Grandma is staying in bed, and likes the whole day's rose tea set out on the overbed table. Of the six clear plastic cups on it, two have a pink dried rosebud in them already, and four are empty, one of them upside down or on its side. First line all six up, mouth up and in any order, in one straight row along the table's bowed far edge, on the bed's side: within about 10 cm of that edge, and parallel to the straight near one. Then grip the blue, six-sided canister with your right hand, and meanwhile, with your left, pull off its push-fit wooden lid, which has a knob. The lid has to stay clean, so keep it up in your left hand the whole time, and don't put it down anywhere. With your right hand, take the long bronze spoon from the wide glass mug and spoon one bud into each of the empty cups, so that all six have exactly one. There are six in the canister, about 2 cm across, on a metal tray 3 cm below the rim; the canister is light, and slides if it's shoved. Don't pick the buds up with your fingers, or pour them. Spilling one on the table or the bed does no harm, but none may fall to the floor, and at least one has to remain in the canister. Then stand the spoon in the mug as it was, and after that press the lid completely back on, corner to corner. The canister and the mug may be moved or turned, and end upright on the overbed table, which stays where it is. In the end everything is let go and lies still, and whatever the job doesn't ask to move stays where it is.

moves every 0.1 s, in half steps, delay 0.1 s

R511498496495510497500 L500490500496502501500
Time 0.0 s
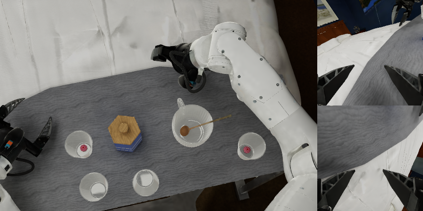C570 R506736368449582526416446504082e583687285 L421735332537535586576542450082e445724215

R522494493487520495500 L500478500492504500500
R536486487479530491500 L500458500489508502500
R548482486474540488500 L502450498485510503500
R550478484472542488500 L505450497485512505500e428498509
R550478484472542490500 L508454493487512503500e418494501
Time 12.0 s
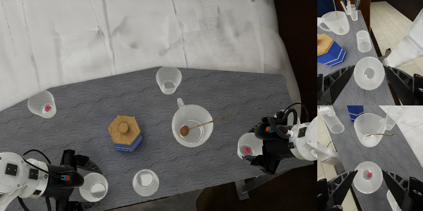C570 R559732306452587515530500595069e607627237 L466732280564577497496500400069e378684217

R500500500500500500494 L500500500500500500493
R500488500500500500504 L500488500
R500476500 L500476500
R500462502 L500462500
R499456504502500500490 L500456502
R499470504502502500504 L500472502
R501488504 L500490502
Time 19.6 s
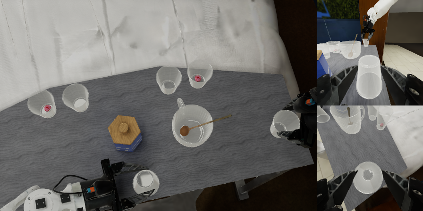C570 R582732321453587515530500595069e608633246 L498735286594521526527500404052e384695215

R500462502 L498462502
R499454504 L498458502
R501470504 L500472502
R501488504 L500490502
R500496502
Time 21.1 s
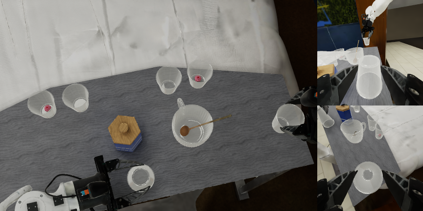C570 R578716322446583516530501595069e608629242 L493726288592521533528523407052e380687213

R442414520507500514500 L447472507564496526490
R429432523506500511500 L447470507566496525490
R406456527504498509490 L445472507566494525490
R393472530503498505504 L448472505564496524490
R379488531 L450474505564496526490
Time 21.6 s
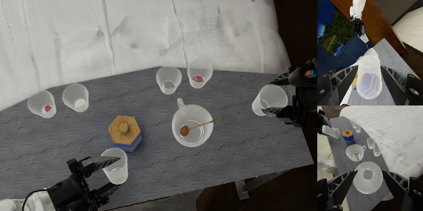C570 R559700328440578520532500595069e608632242 L478717291585516551520579442052e374673208

R372494533 L449476507564494526490
R368498533502494502490 L451480510561494528490
R366500532501494504490 L450486512561494530490
R364500532501496504504 L454488514561494532490
R364498532 L458490515560494534490
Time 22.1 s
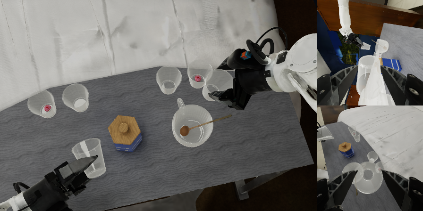C570 R529700337441578520532500595069e607648259 L465711295579503561497600499052e373665206

R360494533503496505500 L461492518560492536490
R359492535503496505490 L461496518560492536490
R370506531502494502504 L465498519557492537490
R379520527500496500500 L468500524557490539490
R407554521497498493490 L470498526557490539490e506526493
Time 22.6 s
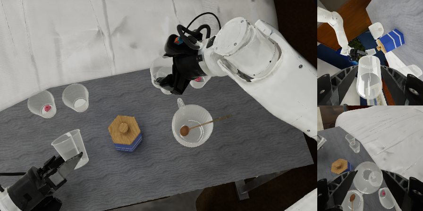C570 R498703346440578520531500595069e595668283 L456708300575493566463578550052e373666206

R431576516497496487490 L469500528557488539490e508532492
R455596511493498484504 L466504525557486539490
R466606505494498482500 L468504524557488539490
R481592504495500487500 L470504526555490537490
R486574499495500493490e478506516 L469500528554490536490
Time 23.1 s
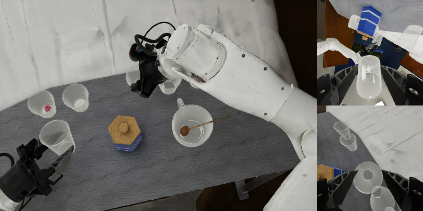C570 R487725348451586516530500595069e583671294 L448708306573483566438524574052e374672206

R494548501e492494510 L477500522537490527490
R500526500500498498504 L484500515523494515490
R499508504502500498514 L492502507511498506490
R502506502500500498513 L495502505
R498502500500500500509
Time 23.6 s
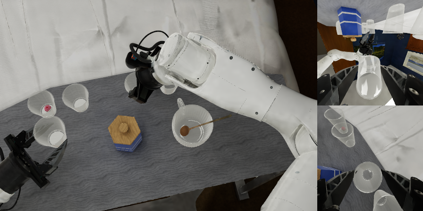C570 R486732348452587515530500595080e581671296 L445708309572479566433500574052e376676206

Re501488504
Re501488504
hold
hold
hold
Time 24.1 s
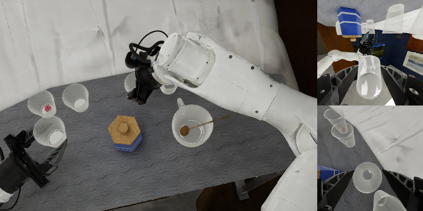C570 R486732349452586515530500595081e581670296 L445708309572479566433500574052e376676206

hold
hold
hold
hold
hold
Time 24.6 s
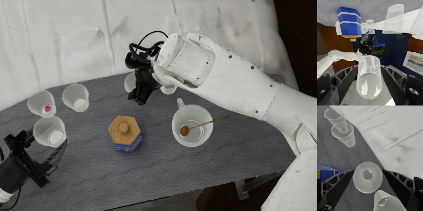C570 R486732349452586515530500595081e582669296 L445708309572479566433500574052e376677206

R503474497
R508448493
R488410479501492504500
R468390460502486509500e509444506
R449382450504484511500e504430511
R448386450506482510500
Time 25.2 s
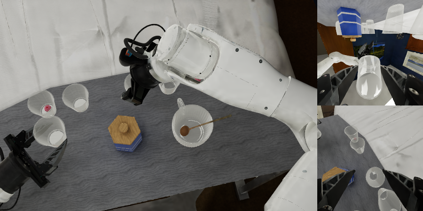C570 R481711340447584510523502597081e583661297 L445708309572479566433500574052e376677206

R439400442506480510500
R432412434504480511500
R425430422504480511500
R420442417504480511500
R415462410502480511500
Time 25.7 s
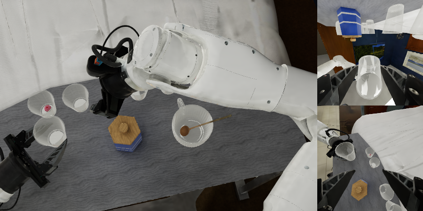C570 R463691322437578503506501600081e578650301 L445708309572479566433500574052e376677206

R413474411502482509500e448478530
R434488428501484506500e458470522
R459492454503488503500
R482496480
R492498488
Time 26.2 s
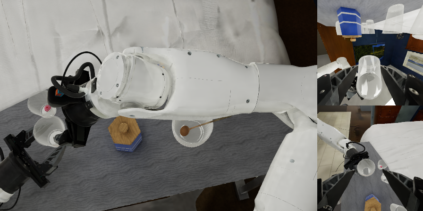C570 R449687308433575497495500600081e570647306 L445708309572479566433500574052e376677206

hold
hold
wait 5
R492514500
R482526498
R474544496
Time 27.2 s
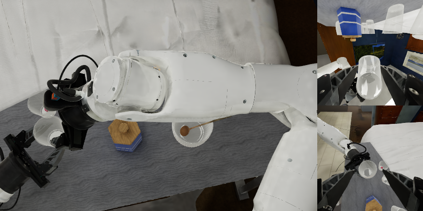C570 R448689307433574497495499600081e567647307 L445708309572479566433500574052e376677206

R468554497e471486510
R470552496e471478510
R477544501
R482530500
R488524497
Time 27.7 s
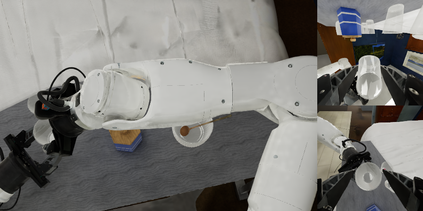C570 R441699306433574497495499600081e562646309 L445708309572479566433500574052e376677206

R494512501500502500481e494484501
R498506502500502500481e498480500
R502500502500500500489
R500500498498498500493
R500502498498498500493
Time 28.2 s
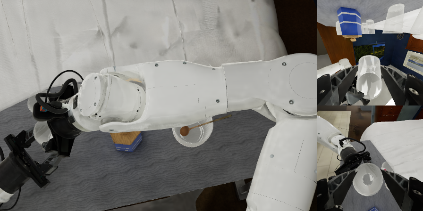C570 R440700307433574498496499600069e560645309 L445708309572479566433500574052e376677206

R500502498500500500493
R500502498500500500504
hold
R500502498498500500490
hold
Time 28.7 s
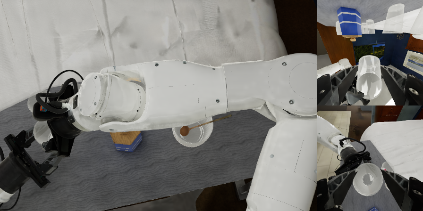C570 R440700307433574498496499600069e560645309 L445708309572479566433500574052e376677206

R500500498500500500504
hold
L500500500500500500524
L500500500500500500524
L500500498500500500518
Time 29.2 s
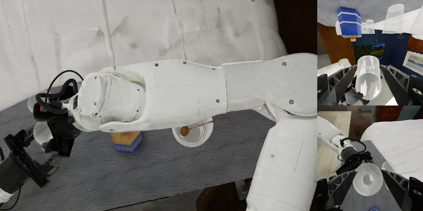C570 R440701306433574497496500600069e560645309 L445708309572479566432500574072e376676206

R499500504
R499500504
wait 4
R508498508 L495502495500500500506
R515498516 L490504490500500500506
R527496528 L481506484495500497500
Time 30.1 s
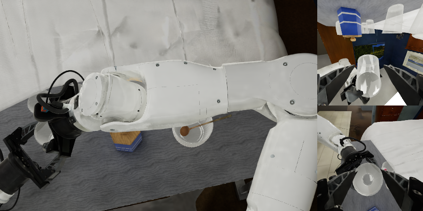C570 R441701307433574497495500600069e562644309 L444708308572479566433500574080e375674206

R535494536e532476486 L476508480491500496500
R537496545500500500500e532474484 L480508481471502483500
R538498549500498500500 L485504484453504469500
R538504553500496500500 L491500486441508461500
R537508555500496500500 L492500490434508457500
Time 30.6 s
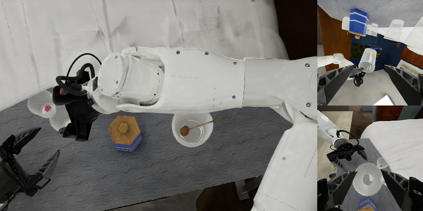C570 R450701317433574494492500600069e568641306 L439709304570486570438537569080e373665206

R536512561500496500500 L494496490432506456500
R535514563500494500500 L494496489432508456500
R537516565500492500500 L494496489432508456500
R537516563502492500500 L494496490432504456500
R536520561502494498500 L495494493432502456500
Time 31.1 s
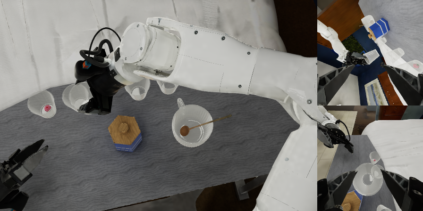C570 R458705331433574489484500599069e570641305 L437708302572502570470591528080e372650207

R532522558500492498500 L497496493432500456500
R525532546498494500500 L497494497433498459500
R519540537498496500500 L498494498433496459500e506444522
R512554519 L500492500433494461500e509440526
R508562512 L505498497428494462500
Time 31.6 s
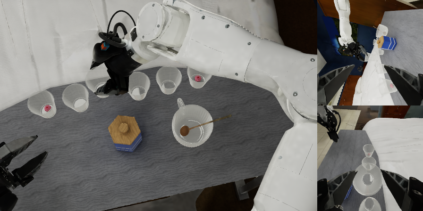C570 R464713342434574486479500598069e567644307 L436707301573517566510593465080e373636212

R503566503 L504496501428490462500
R502562500 L506494501430488464500
R500554498 L508494500430490464500
R500546498e495534503 L508496500428490464500e536432567
R500536498e498528502 L506500501428490464500e537444565
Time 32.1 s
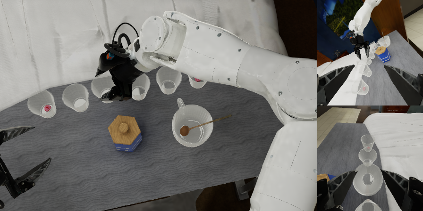C570 R465727343435574486478500598069e565650308 L437706301576533557541544420080e379620223

R500528498 L505494503428490462500
R500518500 L503494503443492469500e517480526
R500512500 L505494503458494477500
R500506500500498500514 L503490505486498491500
R500502500500498500513 L499496504e487514475
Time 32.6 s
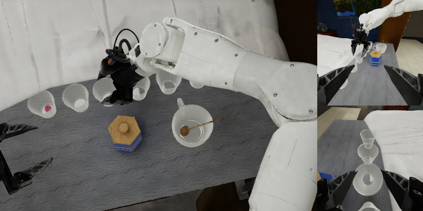C570 R465732343434574485478500598072e564654308 L438705301580538547551500414080e383614229

R500500500500500500509 L498498502e485516474
L499492506
L499496504
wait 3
R508476502 L513502505499500504500
R514450503 L529506508496502507500
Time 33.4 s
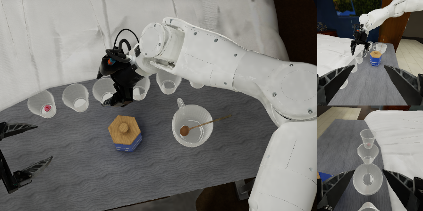C570 R465731342435574485478501598081e567652307 L438705303579539547551501414080e382615228

R518412500502508502500 L553510510494506511500
R523392491503516507500 L566512514490508516500e508494528
R548424459502520509500 L575512514490510516500e511494535
R571466429502522509500 L574508516493510515500
R585492410498524508500e622522400 L574514516490510516500
